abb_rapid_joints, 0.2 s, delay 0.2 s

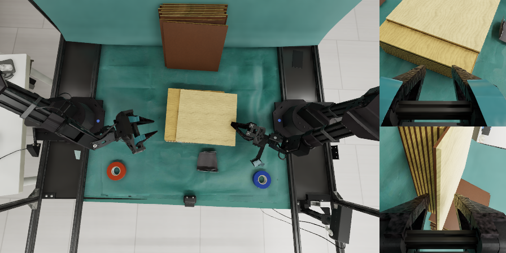R joints 45 9 70 75 -69 -110, -30 -182 70, 42 85 -31, 1 34 94, 34. L joints -34 -10 60 -84 -47 48, -46 140 118, 32 -82 -48, -94 -35 -2, 36. Camera -162 16 794, 17 -2 -98, 0 -100 2
T_ROB_R: MoveAbsJ [44.8,9.1,69.8,75.5,-69.0,-109.7], vmax, fine, tool0;
T_ROB_R: g_MoveTo 33.9;
T_ROB_L: MoveAbsJ [-33.6,-10.5,60.2,-83.9,-46.8,48.1], vmax, fine, tool0;
T_ROB_L: g_MoveTo 35.6;

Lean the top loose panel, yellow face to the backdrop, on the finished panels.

T_ROB_R: MoveAbsJ [41.6,9.2,69.4,70.1,-68.0,-109.1], vmax, fine, tool0;
T_ROB_R: g_MoveTo 19.6;
T_ROB_L: MoveAbsJ [-35.2,-11.3,58.9,-90.7,-48.4,51.9], vmax, fine, tool0;
T_ROB_L: g_MoveTo 37.9;
